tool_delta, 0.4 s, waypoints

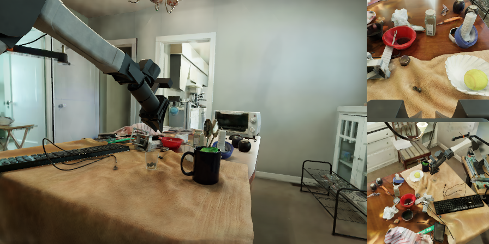R -88 93 664, 36 60 72, 88 4 -47, 21. Camera 235, 0 9 100, 100 -5 0

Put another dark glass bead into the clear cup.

R474470591545495473501
